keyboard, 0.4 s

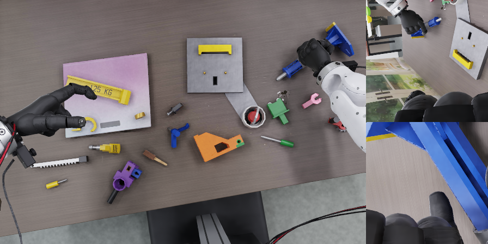R 402 1119 305, 30 93 21, 58 -1 -81, 44, tips 1 -116 199, 7 -174 196, -3 -123 118, 10 -123 107, 24 -120 99. L -203 780 71, 99 6 -12, 4 74 68, 73, tips -50 97 200, -41 186 201, -27 122 116, -12 121 111, 6 120 104. Camera 1167, 0 100 8, 100 0 0

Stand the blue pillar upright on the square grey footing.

R> d5 f14 w4 x9 thumb 2 -2 -1 index 2 3 -1
